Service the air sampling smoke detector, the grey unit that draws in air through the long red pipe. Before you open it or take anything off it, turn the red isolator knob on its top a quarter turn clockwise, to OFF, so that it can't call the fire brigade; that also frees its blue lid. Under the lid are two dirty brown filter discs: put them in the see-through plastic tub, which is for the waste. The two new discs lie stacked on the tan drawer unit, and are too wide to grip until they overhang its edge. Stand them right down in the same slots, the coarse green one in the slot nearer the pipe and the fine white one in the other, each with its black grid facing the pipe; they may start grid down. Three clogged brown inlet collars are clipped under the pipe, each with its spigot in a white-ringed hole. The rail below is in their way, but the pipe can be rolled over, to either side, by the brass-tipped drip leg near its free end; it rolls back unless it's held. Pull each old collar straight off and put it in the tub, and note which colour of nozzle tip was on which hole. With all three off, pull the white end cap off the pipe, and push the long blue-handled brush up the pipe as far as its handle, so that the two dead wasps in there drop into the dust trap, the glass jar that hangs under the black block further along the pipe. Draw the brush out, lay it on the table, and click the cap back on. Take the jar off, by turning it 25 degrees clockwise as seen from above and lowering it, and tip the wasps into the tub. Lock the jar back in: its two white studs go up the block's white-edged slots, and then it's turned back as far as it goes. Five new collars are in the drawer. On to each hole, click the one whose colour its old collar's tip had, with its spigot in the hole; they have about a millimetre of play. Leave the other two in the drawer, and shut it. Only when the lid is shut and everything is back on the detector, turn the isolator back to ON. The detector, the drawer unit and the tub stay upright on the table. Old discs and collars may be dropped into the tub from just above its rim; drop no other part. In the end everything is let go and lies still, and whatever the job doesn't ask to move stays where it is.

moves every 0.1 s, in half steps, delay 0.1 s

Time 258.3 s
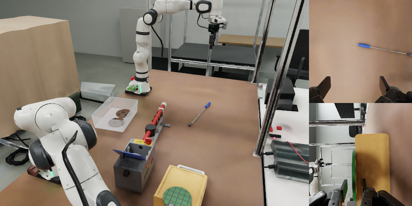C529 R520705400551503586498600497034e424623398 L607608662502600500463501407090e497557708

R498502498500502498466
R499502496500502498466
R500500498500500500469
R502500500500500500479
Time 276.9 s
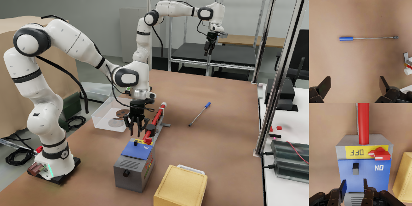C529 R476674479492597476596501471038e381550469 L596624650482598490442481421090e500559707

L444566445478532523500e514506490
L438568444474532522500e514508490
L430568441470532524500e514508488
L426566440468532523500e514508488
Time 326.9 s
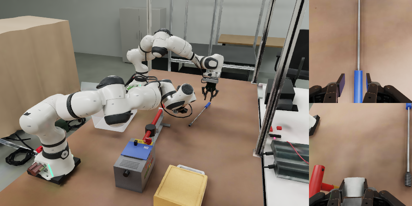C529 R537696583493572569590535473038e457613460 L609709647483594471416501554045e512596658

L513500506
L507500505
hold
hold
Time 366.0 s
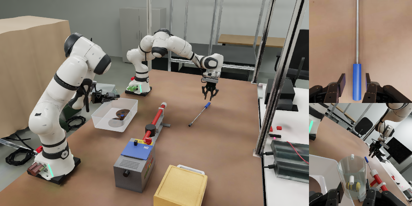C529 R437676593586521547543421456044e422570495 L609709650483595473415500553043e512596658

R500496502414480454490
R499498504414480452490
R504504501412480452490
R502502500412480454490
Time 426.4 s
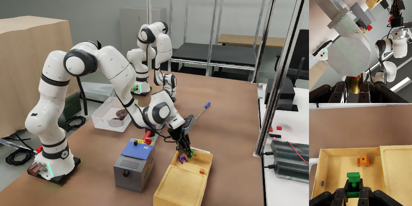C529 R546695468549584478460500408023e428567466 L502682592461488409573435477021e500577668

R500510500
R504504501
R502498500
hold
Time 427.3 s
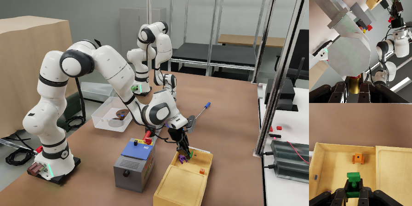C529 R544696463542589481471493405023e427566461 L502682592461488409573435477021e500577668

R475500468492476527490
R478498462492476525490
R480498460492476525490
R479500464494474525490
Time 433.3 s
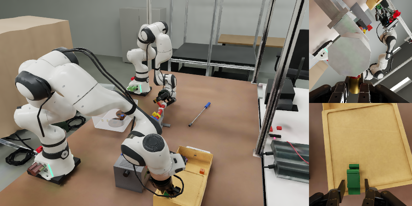C529 R515703413520593532585500447042e410569423 L502682592460488409573435477021e500577668

R501494506534498479500
R501494508534498479500
R501492504534498479500
R501492506534498479500
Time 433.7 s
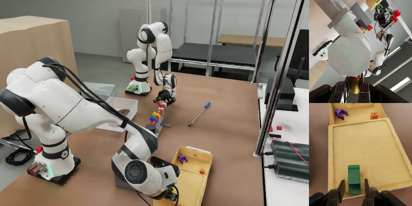C529 R515703413534576555585500447042e402578408 L502682592460488409573435477021e500577668

R501492504536498479500
R502494502534498477500
R502492502534498477500
R502492502534500479500
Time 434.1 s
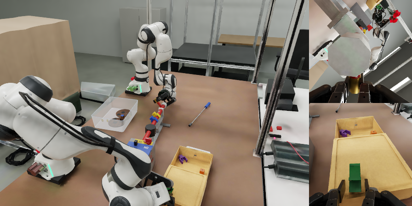C529 R515703413544553572585500447042e394591396 L502682592460488409573435477021e500577668

R502490502534498479500
R502490500532498479500
R500490498532498479500
R500490498534500479500
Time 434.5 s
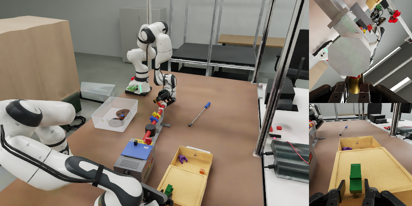C529 R514703413550528582585501448042e388609388 L502682592460488409573435477021e500577668

R500492498534500477500
R501494496532500477500
R501492496518498487500
R503490496505498497500
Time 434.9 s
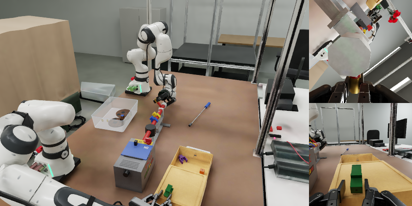C529 R514703413553501585585501447042e385624384 L502682592460488409573435477021e500577668

R502486500
R502488502
R498494502
R500494500
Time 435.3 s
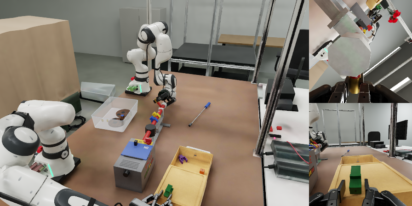C529 R514702413552503585585501448042e386625384 L502682592460488409573435477021e500577668

R500494500
R502496500
hold
hold
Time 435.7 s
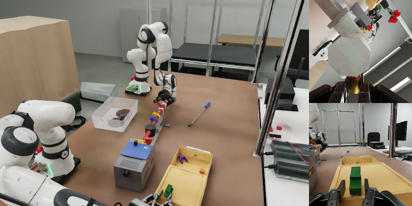C529 R515701413552503585585500448042e386625384 L502682592460488409573435477021e500577668

R503502505
R507508507
R507508505
R504506501
R500502498500500498460
R500500498500500498460
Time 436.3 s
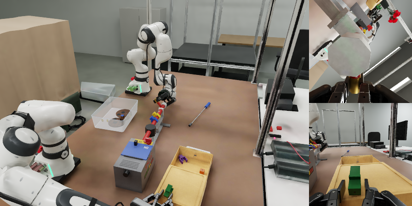C529 R515702414552503585586500448039e386625384 L502682592460488409573435477021e500577668

R500502500500500500461
R500502500500500500471
R500502500500500500477
R500502500500500500477
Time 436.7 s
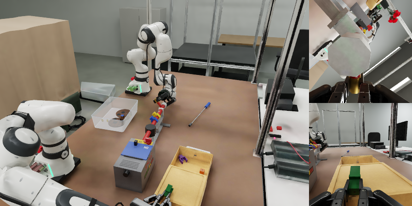C529 R515702414552503585586500448023e386622384 L502682592460488409573435477022e500577668

R500468502495500503477
R499434504489500506490
R496426510476500514490
R494444513471502520490
R495462517469502519490
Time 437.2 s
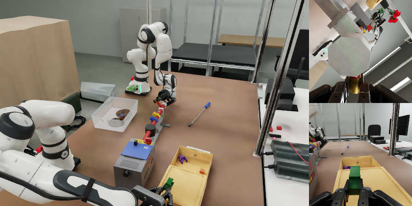C529 R515690415551520584586500448023e384607388 L502682592460488409573435477021e500577668

R496462516471500520490
R494462513469500519490
R496462514469500519490
R494464513469502519490
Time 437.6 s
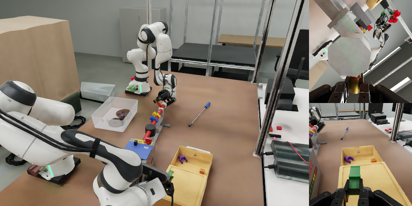C529 R515683417547542577586500448023e385588396 L502682592460488409573435477021e500577668

R492464511469500519490
R492462511468500521490
R494464513468500521490
R494464511469502519490
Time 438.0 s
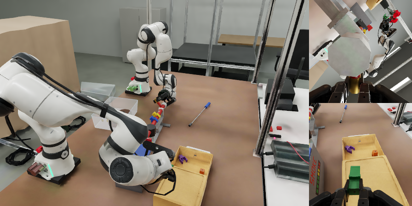C529 R515674420538568563586500448023e389569414 L502682592460488409573435477021e500577668

R494466511469502519490
R492464511469500519490
R492462511468500521490
R495462509468500521490
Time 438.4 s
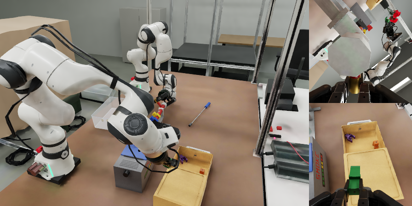C529 R514666423527585544585500448023e393558434 L502682592460488409573435477021e500577668

R495462509469500519490
R495462509469502519490
R493462509468502521490
R495478507482500513490
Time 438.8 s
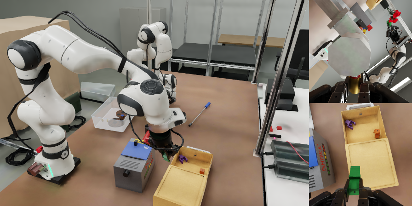C529 R513658425514596522585500448023e396553449 L502682592460488409573435477021e500577668

R496494497
R494506489
hold
R501500504
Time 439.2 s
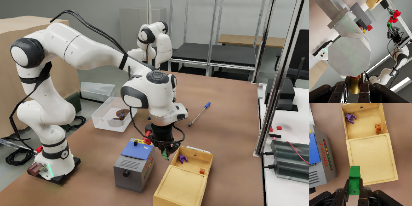C529 R513657425512597521586500448023e397553451 L502682592460488409573435477021e500577668

hold
hold
hold
hold
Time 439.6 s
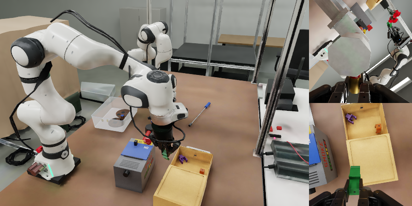C529 R513657425512597521585500448023e397553452 L502682592460488409573435477021e500577668

hold
R502500502e500500500
R505500509500502500490e502500500
R508500515502504500490e502500500
R510500524502506502490e504500501
R512500530500510502490e506502499
R516500539499512504490e506502499
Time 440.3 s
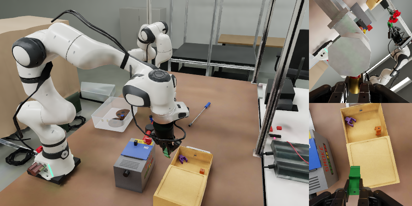C529 R515657430513597521583501444023e398553452 L502682592460488409573435477021e500577668

R516502541499512504490e509502497
R519504549501512504490e512504498
R520502552499514504490e512504500
R521504562499516506490e514504500
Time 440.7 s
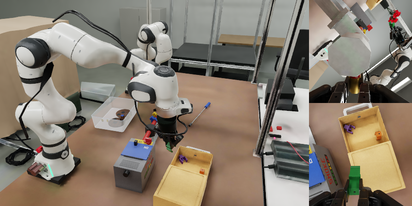C529 R519658440512597520577504436023e400553453 L502682592460488409573435477021e500577668

R520506568499518506490e516504500
R519508572499520506490e518506503
R519508574499522506490e519506505
R518510582499522508490e523506508
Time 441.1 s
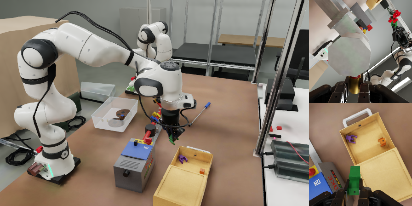C529 R522659457510598518566507425023e403554455 L502682592460488409573435477021e500577668

R515510585497522508490e523506512
R513514589497522506490e522506514
R510514591495524505490e522506517
R506516594495524505490e523508520
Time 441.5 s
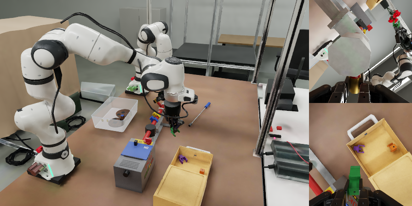C529 R524661474509598516554509416023e406555457 L502682592460488409573435477021e500577668

R503518600495524505490e525508522
R501518599495526503490e522508526
R497518597493526503490e522508530
R493518600493524503490e521508534
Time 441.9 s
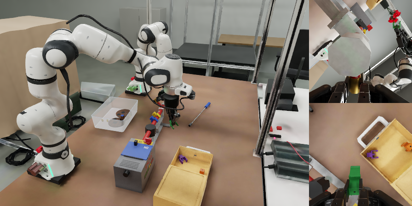C529 R524665499508599511534508406023e411557464 L502682592460488409573435477021e500577668

R488518601492524501490e519508537
R487520599492524499490e514508539
R483520599492524499490e512508540
R479518596494524497490e510508542
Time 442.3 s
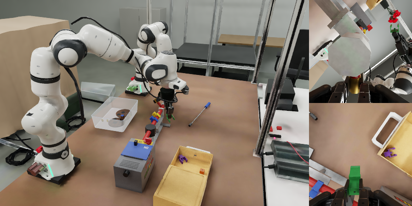C529 R520669522509599505517504402023e413558472 L502682592460488409573435477021e500577668

R478516592492524497490e506508541
R474516589493524495490e502508543
R472514589495522495490e500508542
R471512583495520493490e496506542
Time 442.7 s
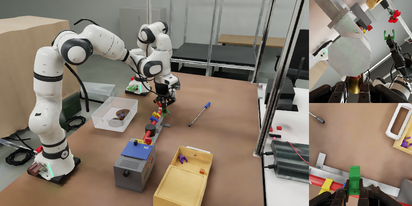C529 R513672542512599500500500400023e414560480 L502682592460488409573435477021e500577668

R470510576495520491490e494506540
R470510574495518491490e492506539
R469510570497516491490e490506537
R472508564497516491490e489506535
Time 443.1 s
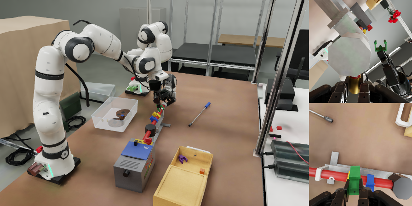C529 R506673559518598496486499401023e411561488 L502682592460488409573435477021e500577668

R473506559497516491490e487506532
R474504553497514491490e488506528
R477502545499512492490e488504524
R480502537499510492490e487502520
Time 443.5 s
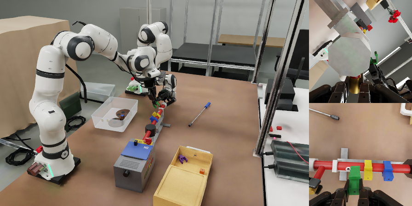C529 R500674570522597494477499403023e409562494 L502682592460488409573435477021e500577668

R483502532499508494490e489502519
R486502526499506494490e492504515
R493502517e494502511
R499500506e497502506
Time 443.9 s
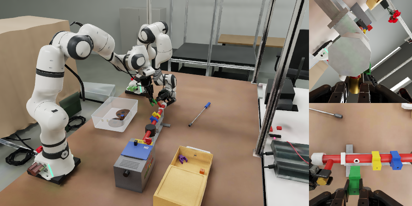C529 R495674577526596493472501404023e407562497 L502682592460488409573435477021e500577668

Re500502502
hold
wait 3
R509518497500502500490
R515534494
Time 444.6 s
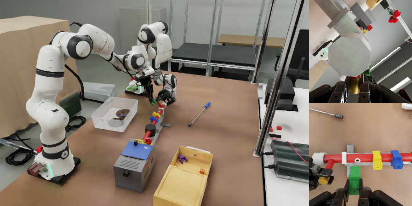C529 R496675577526596493471500404023e407563498 L502682592460488409573435477021e500577668

R519542493502500502490
R517538495
R517530495
R519528497
